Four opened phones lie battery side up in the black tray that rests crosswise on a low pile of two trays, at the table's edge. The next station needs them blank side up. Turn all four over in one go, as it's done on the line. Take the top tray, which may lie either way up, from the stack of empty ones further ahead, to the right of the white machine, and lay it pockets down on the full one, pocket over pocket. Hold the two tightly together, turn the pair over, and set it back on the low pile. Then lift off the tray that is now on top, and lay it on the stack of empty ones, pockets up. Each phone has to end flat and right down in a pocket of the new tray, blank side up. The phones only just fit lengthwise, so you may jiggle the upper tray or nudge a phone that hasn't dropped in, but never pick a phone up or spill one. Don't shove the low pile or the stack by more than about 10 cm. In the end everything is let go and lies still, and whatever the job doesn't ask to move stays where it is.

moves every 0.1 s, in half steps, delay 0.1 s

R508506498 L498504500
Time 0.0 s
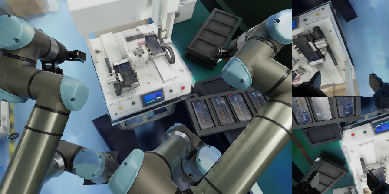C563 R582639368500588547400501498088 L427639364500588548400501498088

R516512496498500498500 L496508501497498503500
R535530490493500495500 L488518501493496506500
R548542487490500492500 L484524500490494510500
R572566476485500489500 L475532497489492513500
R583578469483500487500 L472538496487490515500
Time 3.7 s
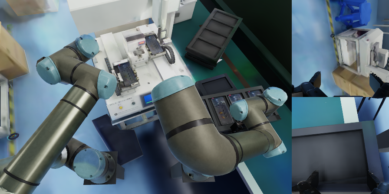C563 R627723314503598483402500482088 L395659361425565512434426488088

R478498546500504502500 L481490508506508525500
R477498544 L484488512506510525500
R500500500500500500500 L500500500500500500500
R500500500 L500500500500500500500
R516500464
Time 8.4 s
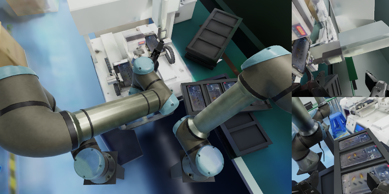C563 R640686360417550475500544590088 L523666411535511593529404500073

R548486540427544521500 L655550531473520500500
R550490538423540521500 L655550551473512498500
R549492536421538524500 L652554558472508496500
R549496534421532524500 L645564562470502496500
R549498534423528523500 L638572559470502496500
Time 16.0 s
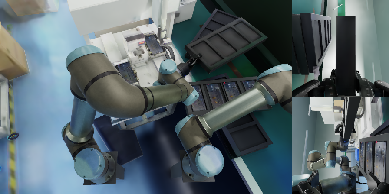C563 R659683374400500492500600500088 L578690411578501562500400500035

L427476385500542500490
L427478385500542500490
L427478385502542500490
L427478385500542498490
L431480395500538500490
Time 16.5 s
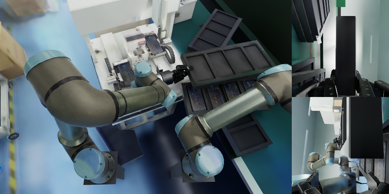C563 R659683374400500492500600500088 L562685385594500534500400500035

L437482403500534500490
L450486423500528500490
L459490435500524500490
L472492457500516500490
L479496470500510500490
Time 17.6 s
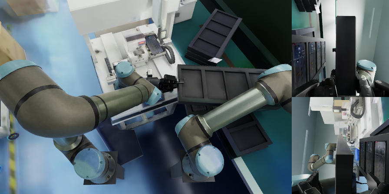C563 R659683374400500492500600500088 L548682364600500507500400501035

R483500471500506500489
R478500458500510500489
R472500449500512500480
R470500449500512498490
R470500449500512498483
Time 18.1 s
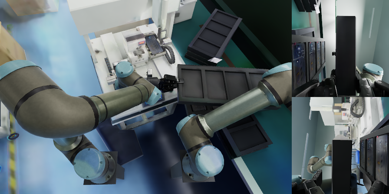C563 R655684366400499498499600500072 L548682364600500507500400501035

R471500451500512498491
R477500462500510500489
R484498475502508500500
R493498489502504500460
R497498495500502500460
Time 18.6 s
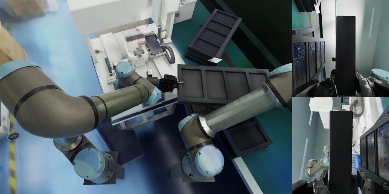C563 R650685357400500506500600500056 L548681364600500507500400501035

R500498500500500500460
R498498500500500500460
R498498500500500500466
R498498500500500500466
R500498508500498500466
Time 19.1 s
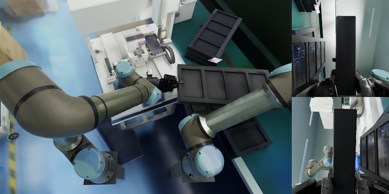C563 R650685357400500506500600500035 L548681364600500507500400501035

R500498516500496500490
R501500533500490500490
R500502545500488500490
R500500553500484500490
R498500554500486500490
R498500546500486500490
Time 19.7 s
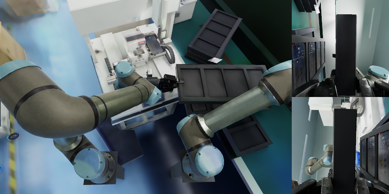C563 R650684365400500498500600500035 L548681364600500507500400501035

R498502535500490500490
R499502523500494500490
R499502513
R499502506
hold
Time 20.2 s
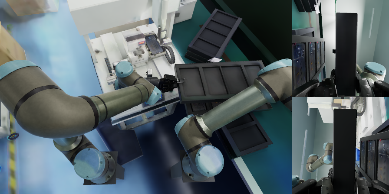C563 R650685371400500493500600500035 L548681364600500507500400501035

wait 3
R498500500490498500490 L500502500492500500490
R498498500481498498490 L500500500481500498490
R500496500454498498490 L500500500454500496490
R500494500436500496490 L500500500436500496490
R500494500408500494490 L500502500408500494490
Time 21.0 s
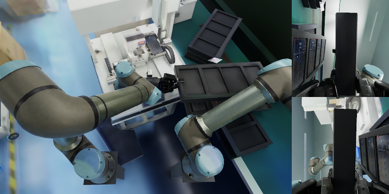C563 R650684372400500492501599483035 L548681364600500507499402518035

R498496500396500493490 L500504498398500492490
R498494500388500492490 L500502500388500492490
R498494500388500492490 L500502500388500492490
R498494500388500492490 L500502500386500493490
R498496500387500490490 L500504500388500492490
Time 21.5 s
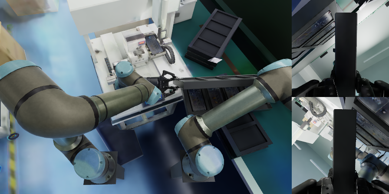C563 R650684372400499492507555417035 L548681364600500507494445583035

R498496500387500490490 L500504500388500492490
R500496500387500490490 L500502500388500492490
R500496500388502492490 L500500500387500490490
R498498500388502492490 L500502498387500490490
R498498500389502490490 L500502498388500492490
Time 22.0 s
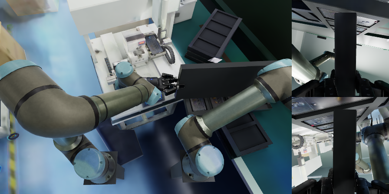C563 R650684371400499492508469405035 L548681364600500508493530595035

R500498502387500490490 L500502498386500493490
R500498502389500490490 L500500500388500492490
R500498502388500492490 L500500500387500490490
R500500500400500494490 L500500500400500492490
R500500500412500493490 L500500500412500493490
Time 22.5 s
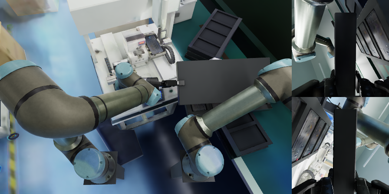C563 R650683372400499493503407463035 L548681364600500507497593537035

R500500500441500495490 L500502500440500497490
R498500500460500497490 L500502500458500497490
R498498500483500498514 L498500500484500500490
R500498500492500500505 L498500500494500499490
R512502499499498496534 L502504498
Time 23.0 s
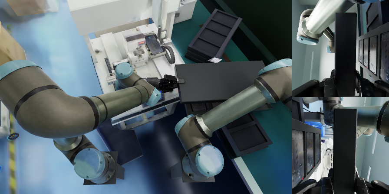C563 R650684372400500493500400500037 L548682364600500507500600500035

R524510499501498494530 L507508496
R557526497501496485536 L516522490498496500490
R580536499502498481525 L524532486
R592546498501496479520 L527540484
R585550497502496481508 L528540488500496500490
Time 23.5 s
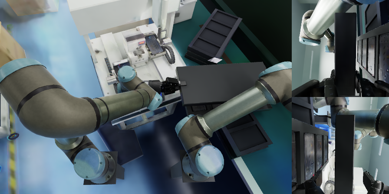C563 R660688372401509492491400499077 L551685362600500509500600500035

R567560497500496490510 L529544491
R551568499 L529548493
R529580500500500508500 L531556499498498502490
R518588498499500513500 L533560501
R510582498499500515500 L531554503
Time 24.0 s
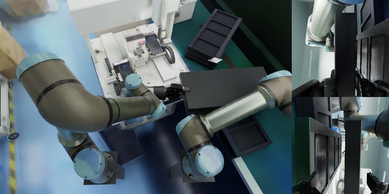C563 R672702372401513490487401499087 L558695360599501510499600499035

R508574498499500513500 L527546502500498502490
R506550499500500508500 L517532502
R504534499499500506500 L513524501
R502514500 L505510503
R502506500 L502504502
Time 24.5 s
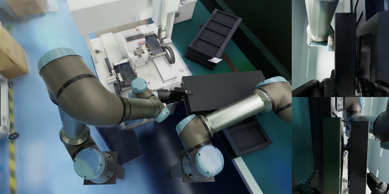C563 R674715372401505490495400499087 L563703361599502511498600499035

hold
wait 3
R500500498498500502500 L500504502
L500508502
R498498500499500506500 L498514502
R498498502500500508500 L498516502
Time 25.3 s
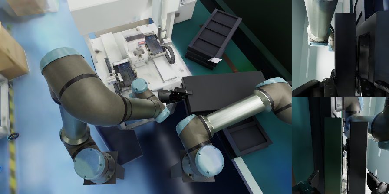C563 R674715372401504490496400500087 L563704361599502511498600499035

R497498503500500508500 L498514502
R494500501 L500508500
R484498502 L498504500
R478498501
R465496500
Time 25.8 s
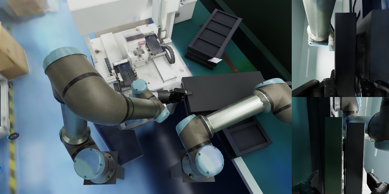C563 R672716371401500490500400500087 L563706361599502512498600499035

R456496497
R460496497
R471496498
R486498501500500500484
R492496502500500500484
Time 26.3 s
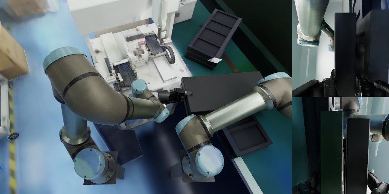C563 R665716371401500490500400500087 L563706361599502512498600499035

R498496502500500500476 L500498500500500502514
R500496502500500500490 L500496500500500502510
R498496502500500500460 L500494500500500500510
R498496500500500500460 L498492498500500498507
R498498500500500500460 L477494497
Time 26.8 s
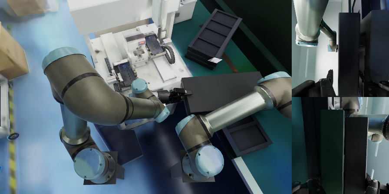C563 R665715371401500490500400500069 L563706361599503512497600499045

R500500500500500500460 L456498496
L450502495
L456506496
L476518495500502500520
L491530498500502498520
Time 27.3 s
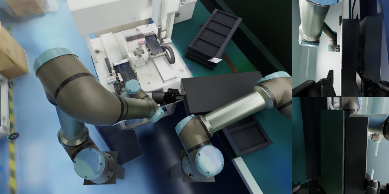C563 R664715371401500490500400500069 L555706360599502511498600499045

L506538499500500498536
L506540499500500498525
L506532499500500498523
L505526497500500498515
L502512500500500498507
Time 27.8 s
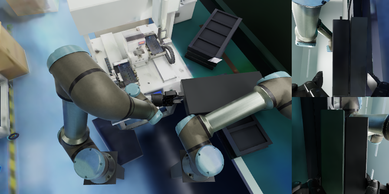C563 R664715371401500490500400500068 L555714360599500511500600500084

L502508498
L500502500
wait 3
L504500501
L511500502
L525500503
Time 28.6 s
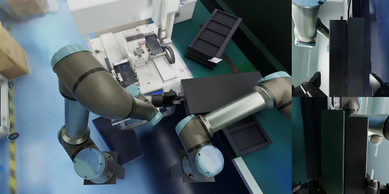C563 R664715371401500490500400500068 L556715360599500511500600499088

L536500504
L542500505
L542500505
L531500503
L523500501
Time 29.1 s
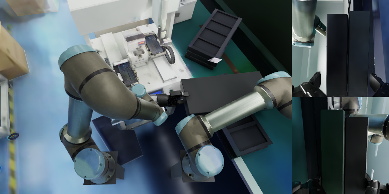C563 R664715371401500490500400500068 L563715361599500511500600499088

L510500500500500500460
L506500501500500500460
L500500502500500500460
L500500502500500500460
L500498500502500500460
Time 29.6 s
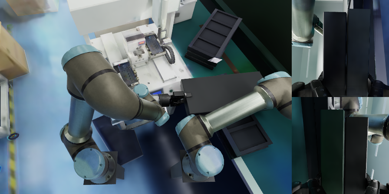C563 R665715371401500490500400500068 L565715361599500511500600499068

L500496500502500500460
R498488500 L500486500502500500460
R498476500 L500476500
R498448500502500502490 L498446502502500500490
R496426501504500501490 L498426502506500501490
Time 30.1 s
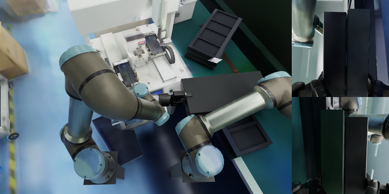C563 R664713371401500490500400500068 L565713361599500511500600499068

R482414502530500504490 L483414506529500502490
R468420503550502505490 L471422509552502505490
R450428505582502508490 L452430513581502506490
R442436505596502509490 L444436515596504509490
R444444506608502508490 L446446514608504508490
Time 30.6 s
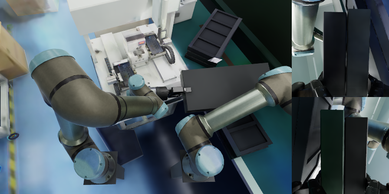C563 R659697371400499491504406465068 L559697362600500510496594534068

R454454504610502508490 L456454512610504508490
R472466504610502508490 L475466506612502508490
R484476502613500510490 L486474503612500508490
R494484501613500510490 L498482500615500509490
R496486501613500510490 L500484500615500509490
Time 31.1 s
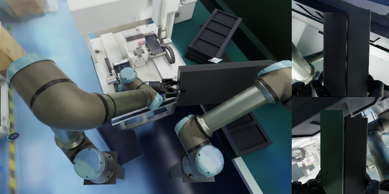C563 R651690372400500492508466406068 L552689364600500508492534594068

R498484500613500510490 L500486500615500509490
R498484500613500510490 L500484500614502507490
R498486500615500509490 L502486500615502509490
R498488500614500507490 L502488498615502509490
R498488500614500507490 L502490498615500509490
